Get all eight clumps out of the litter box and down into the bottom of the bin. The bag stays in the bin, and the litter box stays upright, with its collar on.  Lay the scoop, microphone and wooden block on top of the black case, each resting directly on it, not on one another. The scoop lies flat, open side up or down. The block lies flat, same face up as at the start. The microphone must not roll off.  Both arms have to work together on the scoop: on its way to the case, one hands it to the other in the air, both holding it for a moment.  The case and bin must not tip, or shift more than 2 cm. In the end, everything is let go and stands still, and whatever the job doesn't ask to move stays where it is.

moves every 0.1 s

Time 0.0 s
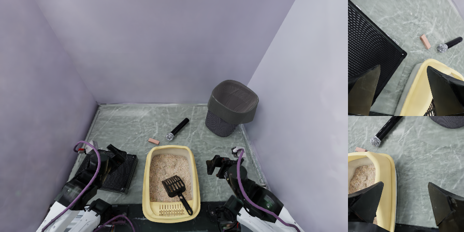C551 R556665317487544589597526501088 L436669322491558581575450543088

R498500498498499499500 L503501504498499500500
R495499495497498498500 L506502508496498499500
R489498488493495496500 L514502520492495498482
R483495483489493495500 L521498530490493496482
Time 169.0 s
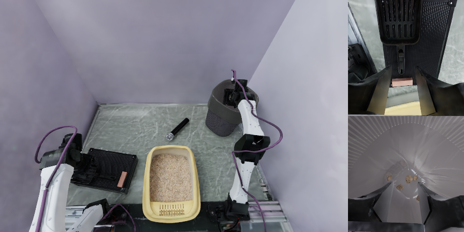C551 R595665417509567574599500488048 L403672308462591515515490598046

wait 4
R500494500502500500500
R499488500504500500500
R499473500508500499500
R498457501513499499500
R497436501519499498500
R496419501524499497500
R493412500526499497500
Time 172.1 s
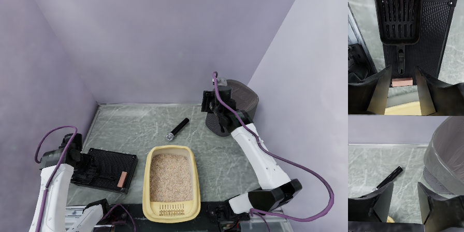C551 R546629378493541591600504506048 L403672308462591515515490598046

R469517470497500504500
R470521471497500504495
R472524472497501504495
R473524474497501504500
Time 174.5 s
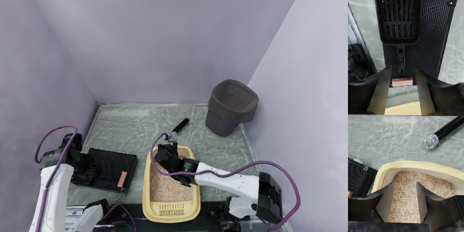C551 R492673332473549583596516523044 L403672308462591515515490598046

R487539498502504506500
R490543501501503505500
R492543504502502505500
R494542507502502505500
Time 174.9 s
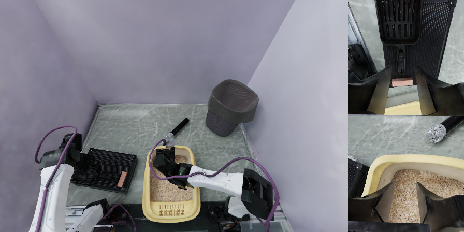C551 R489685332472548583596517522044 L403672308462591515515490598046

R495545508501502503500
R494540509501501503500
R494535509501501503500
R497526507
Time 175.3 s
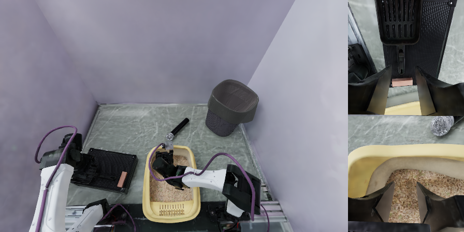C551 R487696335473548584596518521044 L403672308462591515515490598046

R498523504
R498521503499499501500
R499523502
R500524501498498498500
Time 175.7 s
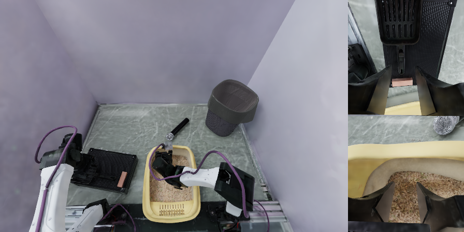C551 R486700337473547584596519521044 L403672308462591515515490598046

R500521500499498498500
R501519498499498498500
R503518498498499498500
R504520497498499497500
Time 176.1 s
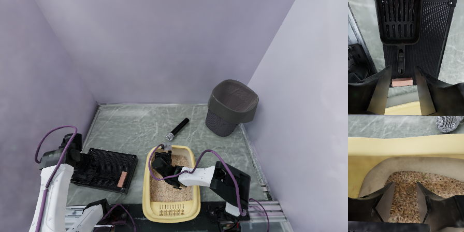C551 R485703337472548583596519521044 L403672308462591515515490598046

R505520496498499497500
R505517496498499497500
R505514496
R505512496
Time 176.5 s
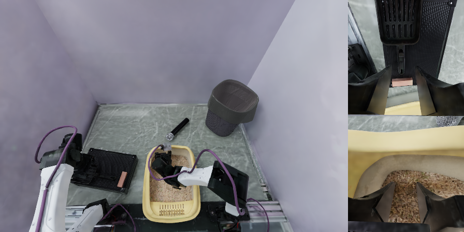C551 R485705337473549583596518521044 L403672308462591515515490598046

R505512496
R505512496
R505511497
R504509498
R501504499
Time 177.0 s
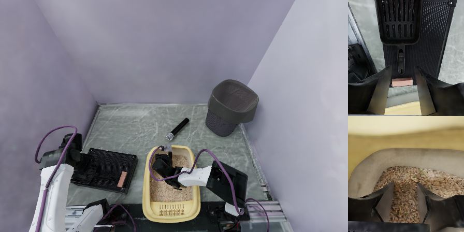C551 R487708336473550582596516522044 L403672308462591515515490598046

hold
hold
R501502500
R501504500
R501504500500500499460
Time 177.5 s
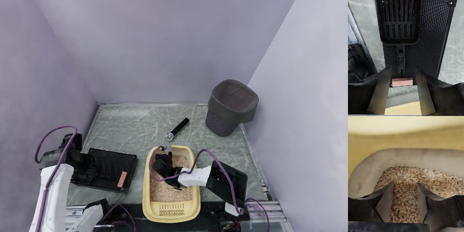C551 R487708336473550582596516522037 L403672308462591515515490598046

R501503500499500499460
R501502500500500499471
R501501500500500500479
R501501500500500500479
R501501500500500500479
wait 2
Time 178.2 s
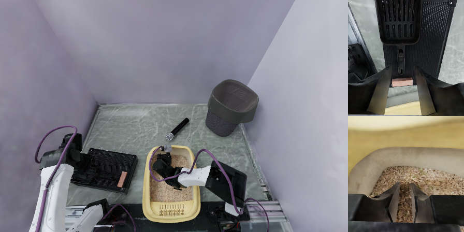C551 R487709336473550582596516522022 L403672308462591515515490598046

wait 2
R502496498
R503491496
R506477492
R509463488
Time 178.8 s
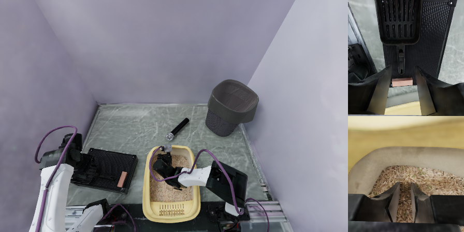C551 R488707336473551582596515522022 L403672308462591515515490598046

R510444486
R510431485
R508426486
R507425489
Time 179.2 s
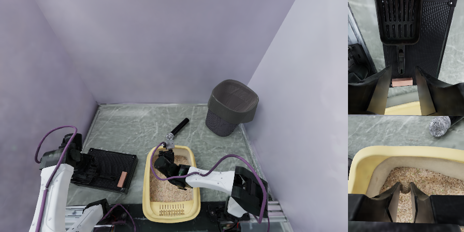C551 R489689333471550582596517524022 L403672308462591515515490598046

R515431497500504499490
R523439503500505498490
R536449514500506497490
R544453523501506496490
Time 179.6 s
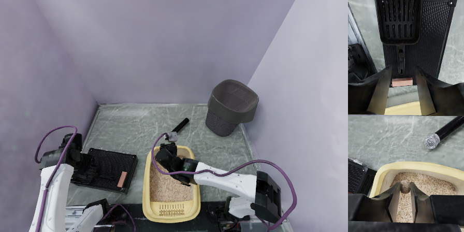C551 R494672335474549583596517521022 L403672308462591515515490598046

R550455531502506496490
R547454531503504497490
R544453530503502497490
R542453530503501497490
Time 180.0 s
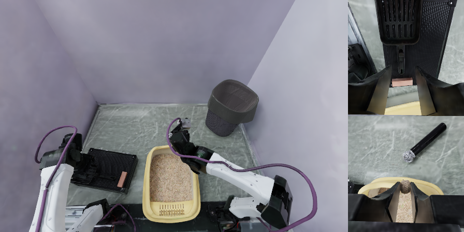C551 R510662347483548586598513512022 L403672308462591515515490598046

R542452530503501497490
R541453530503500498490
R541453529504500498490
R541452529504500498490
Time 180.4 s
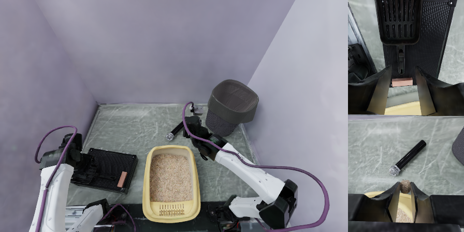C551 R524651360489547588599510507022 L403672308462591515515490598046

R540452528504500498490
R539452529504499498490
R538457531503499497490
R537463531501499496490
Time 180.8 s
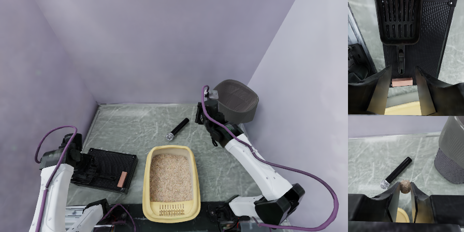C551 R539637371494542591600509502022 L403672308462591515515490598046

R536465531501499496490
R536463530501500497490
R533467527502499498490
R530471524502499498490
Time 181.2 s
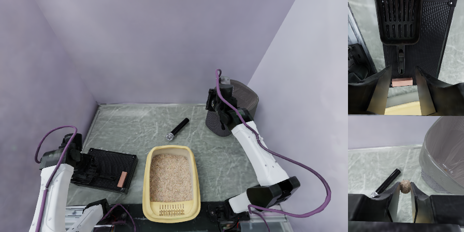C551 R553627383499540591600506498022 L403672308462591515515490598046

R525477519501498498490
R524481520501499498490
R525483522
R525486522502500499490
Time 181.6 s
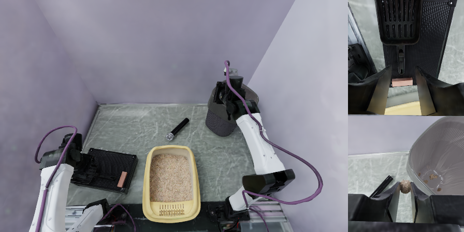C551 R563624392502540592600504496022 L403672308462591515515490598046

R527488523
R527490523503500499490
R527489524503499499490
R528490524504500498490
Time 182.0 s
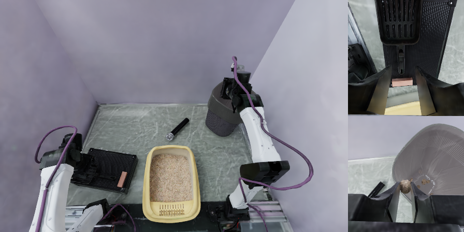C551 R574624400506540591600503492022 L403672308462591515515490598046

R528490526505500498490
R526491525505500499490
R526493526505500499490
R526495527506500499490
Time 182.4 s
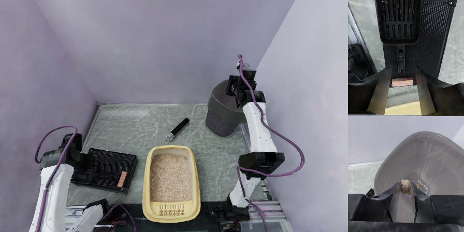C551 R584627408509540591599501489022 L403672308462591515515490598046

R523496525506500499490
R520503522504500499490
R518507521502499499490
R512505517502499500490
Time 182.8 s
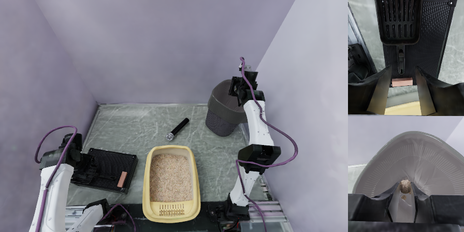C551 R592635415512543590599500487022 L403672308462591515515490598046

R508511512499499500490
R503518507496499501490
R500519504495499501490
R499527501492499502490
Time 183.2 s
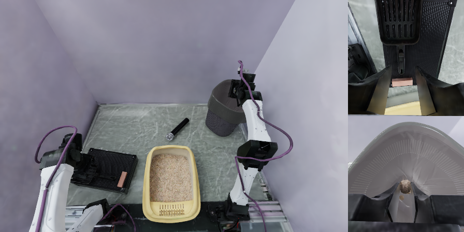C551 R595643417512548587599499487022 L403672308462591515515490598046

R500533499490499502490
R500535498489499502490
R499527497491499502490
R498524497491499502490
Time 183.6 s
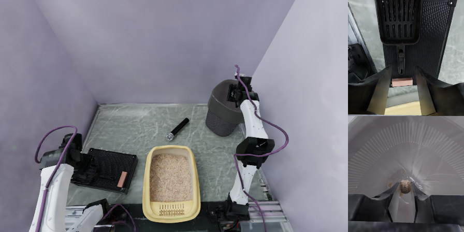C551 R595654418512557581599499486022 L403672308462591515515490598046

R497519497493499502490
R498515498494499502490
R498510498496499502490
R498505498497499502490
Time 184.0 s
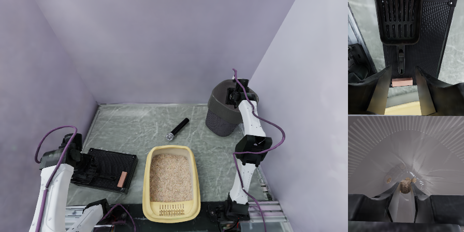C551 R596662417511563576599499487022 L403672308462591515515490598046

R498501499
R498500499498499501490
R498501500
R498503500498499501490
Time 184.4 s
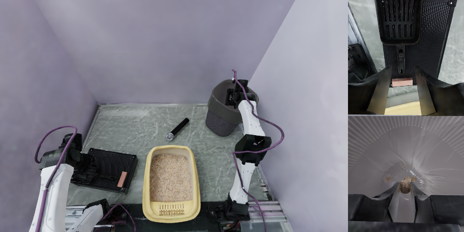C551 R596664417511565575599499487022 L403672308462591515515490598046

R498502499498499501490
R498499499499499501522
R498496500500499501522
R497492500501499501521
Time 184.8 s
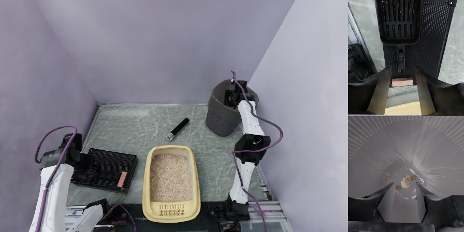C551 R596667416511567573599499487042 L403672308462591515515490598046

R497490501
R497490501
R497490501
R497491500
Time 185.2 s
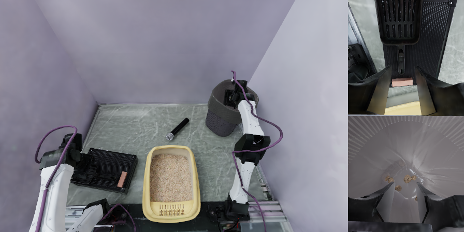C551 R596667417511567573599499487043 L403672308462591515515490598046

R497492500
R497492500
R497492500
R497492500
R497492500
R497492500
R497492500
R497492500
R497492500
R497492500
R497492500
R497492500
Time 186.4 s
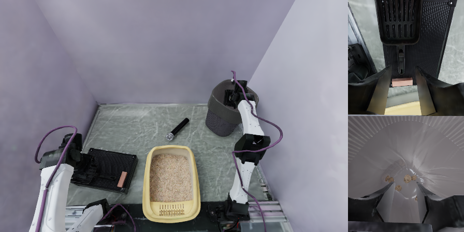C551 R596667416510567573599499487043 L403672308462591515515490598046

R497492500
R498492500
R499495500
R499496500
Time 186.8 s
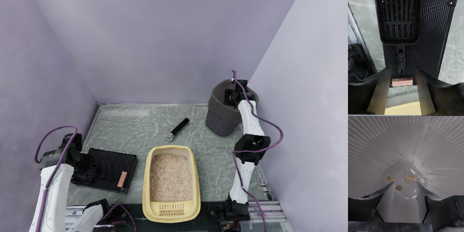C551 R595665417510567574599500488043 L403672308462591515515490598046

R499497500
R499497500
R499498500
R499497500
R499498500
R499498500
R499497500
R499497500
R499497500
R499492500502500500500
R499486501504500500500
R498470501509500499500
R497454501513500499500
